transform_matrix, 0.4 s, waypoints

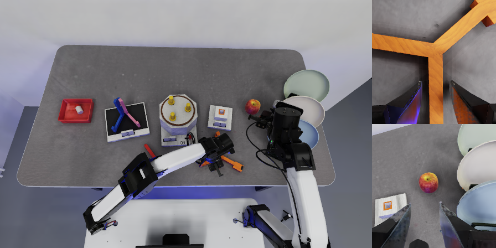R 323 -325 285, 74 -21 -64, -34 -94 -9, 30. L 241 -162 14, 7 -24 -97, -94 -34 1, 31. Camera -1 -6 942, 41 -4 -91, -2 -100 3
right matrix: 0.575 -0.339 0.744 0.323 -0.286 -0.936 -0.206 -0.325 0.766 -0.095 -0.635 0.285; gripper: 0.030
left matrix: 0.331 -0.941 0.071 0.241 -0.911 -0.339 -0.237 -0.162 0.247 0.013 -0.969 0.014; gripper: 0.031

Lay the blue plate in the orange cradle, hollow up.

right matrix: 0.227 -0.801 0.554 0.338 -0.689 -0.534 -0.490 -0.376 0.688 -0.271 -0.673 0.240; gripper: 0.031
left matrix: 0.154 -0.985 0.079 0.252 -0.963 -0.168 -0.210 -0.139 0.220 -0.044 -0.975 0.079
